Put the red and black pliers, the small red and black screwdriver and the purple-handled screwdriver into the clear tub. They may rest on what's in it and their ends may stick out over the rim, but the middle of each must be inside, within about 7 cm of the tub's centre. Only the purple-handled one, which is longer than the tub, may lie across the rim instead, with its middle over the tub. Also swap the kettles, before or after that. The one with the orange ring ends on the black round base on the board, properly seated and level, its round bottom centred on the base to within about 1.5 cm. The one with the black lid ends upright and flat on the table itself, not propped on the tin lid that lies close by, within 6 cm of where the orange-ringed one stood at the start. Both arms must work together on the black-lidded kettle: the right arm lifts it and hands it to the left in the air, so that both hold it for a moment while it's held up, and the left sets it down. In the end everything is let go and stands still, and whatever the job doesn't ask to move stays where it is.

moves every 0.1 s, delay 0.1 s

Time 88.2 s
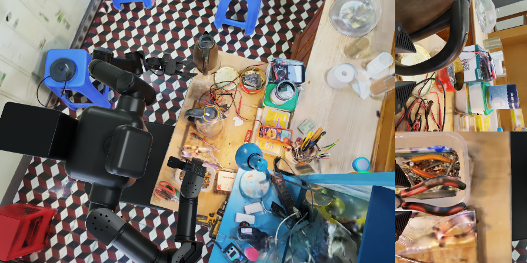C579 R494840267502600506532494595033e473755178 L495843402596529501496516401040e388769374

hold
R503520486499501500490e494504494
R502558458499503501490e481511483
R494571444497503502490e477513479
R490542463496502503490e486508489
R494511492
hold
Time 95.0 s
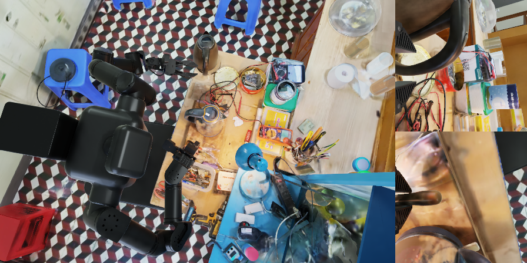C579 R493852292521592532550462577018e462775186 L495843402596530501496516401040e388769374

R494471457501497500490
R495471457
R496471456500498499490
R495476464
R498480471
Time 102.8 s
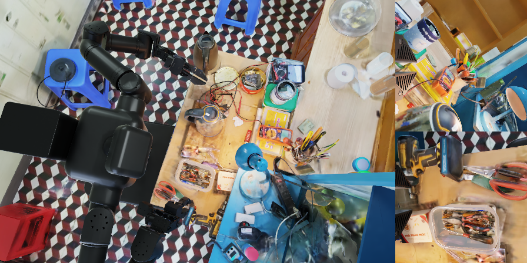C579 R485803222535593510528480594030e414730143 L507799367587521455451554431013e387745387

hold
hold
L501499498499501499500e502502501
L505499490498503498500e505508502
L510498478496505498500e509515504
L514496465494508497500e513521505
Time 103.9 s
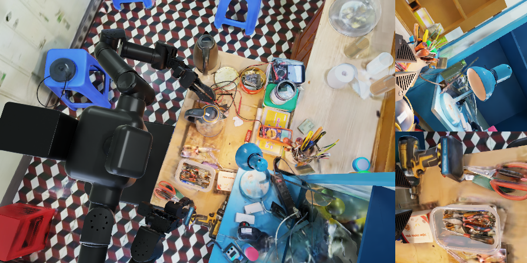C579 R485803222535593510528480594030e414730143 L517792335570502428437549440013e404762391

L509469430494523490500e549530506
L503467431496524489500e553525505
L496466434499526488500e557519505
L490467440501526487500e558512504
L485470448504525487500e558505504
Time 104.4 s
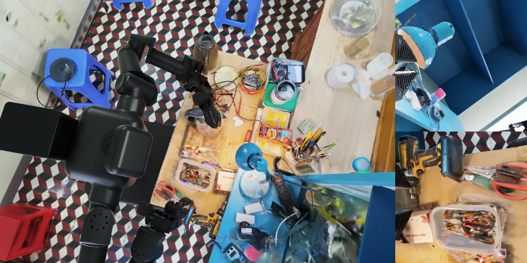C579 R485803222535593510528480594030e414730143 L516776301531488406427560469013e430773394

L482476456507524487500e556497504
L481480465509523487500e554490504
L481486474511521487500e549484504
L482491483513519487500e544478504
L485495491514516488500e538474505
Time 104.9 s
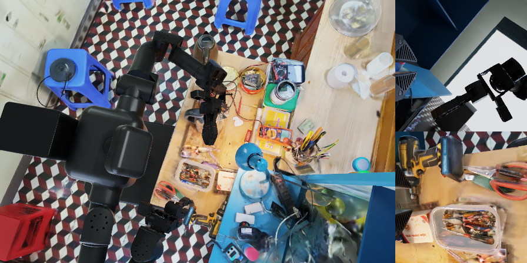C579 R485803222535593510528480594030e414730143 L507769284490505401438577510013e455768396

L489498498515514488500e531472505
L493501504515511489500e525472505
L497502508514508490500e519472505
L499503511513507492500e514474505
L501502512511505493500e510476504
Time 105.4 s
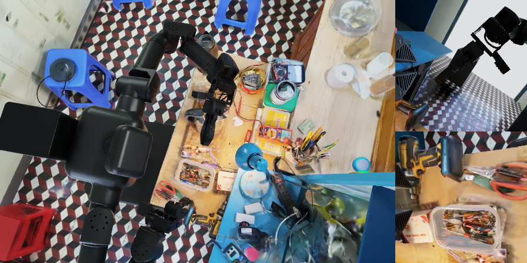C579 R485803222535593510528480594030e414730143 L503769287475533409457580541013e467755399

L503501512509503494500e506479504
L502501512508502495500e503484503
L502501509506501497500e502489502
L501500505503501498500e501493501
L500500502e501497500
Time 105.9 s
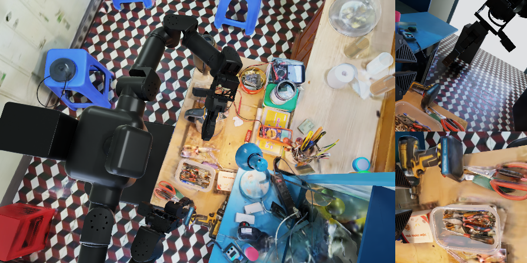C579 R485803222535593510528480594030e414730143 L504770292475545415465578552013e470747400

hold
hold
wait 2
L503503500e501501499
L509510497500498500500e503506497
L517521492500496499500e506513493
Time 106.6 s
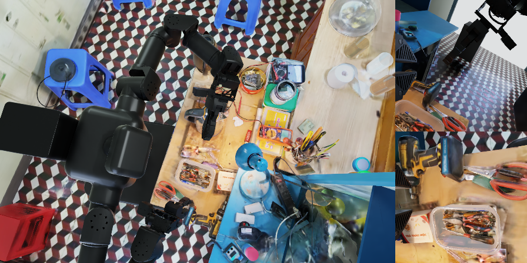C579 R485803222535593510528480594030e414730143 L506772291476546415465578552013e471749399

L523531487499495498500e510518489
L527540482499495498500e515521485
L527549478501496498500e519523480
L525558474502498497500e522524475
L521564470504500495500e525522471
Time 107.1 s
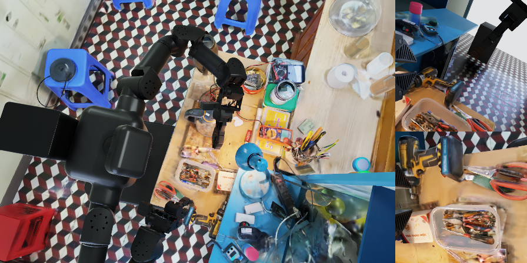C579 R485803222535593510528480594030e414730143 L519795282485549414466579551013e479758390

L516570469506502494500e527519467
L511572470508505493500e528515464
L505574474510508492500e529511462
L503572479511510490500e528506461
L503568487512512489500e526501461
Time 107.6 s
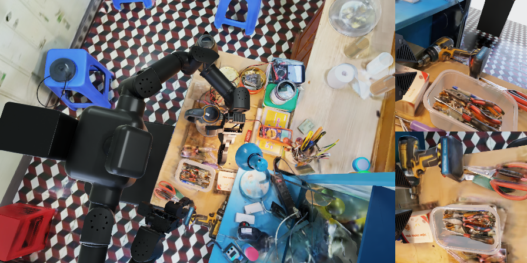C579 R485803222535593510528480594030e414730143 L524834268485564424485574566013e492765373

L505561495513513488500e524498463
L509552502513512488500e520495467
L511542507511512489500e517494471
L512532510510510491500e513493476
L511522509508507493500e509494482
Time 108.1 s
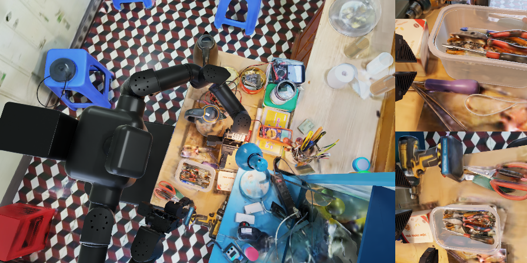C579 R485803222535593510528480594030e414730143 L528859269486581444515558580013e502764357

L507512505504505495500e505496490
L503504502e502498496
hold
hold
hold
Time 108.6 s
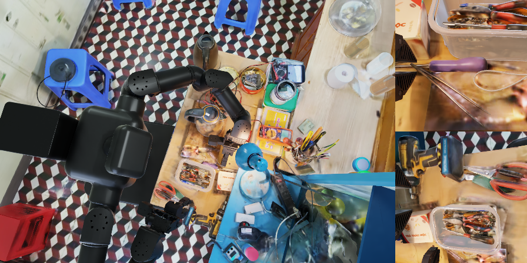C579 R485803222535593510528480594030e414730143 L530862271487584447521555581013e504763353

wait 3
L501500499
L503501498499500501500
L503501498
L504501500
L503501500499500500500
L503501499
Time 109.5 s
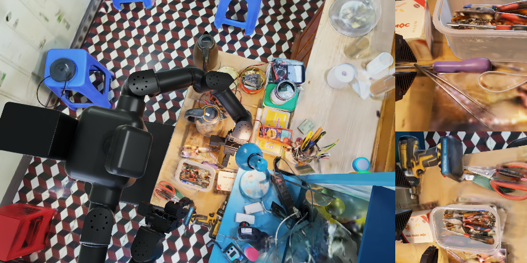C579 R485803222535593510528480594030e414730143 L532863270486583446520556580013e504763351

hold
L501501499
L502501499499500501500
L503501499
L504502500499500500500
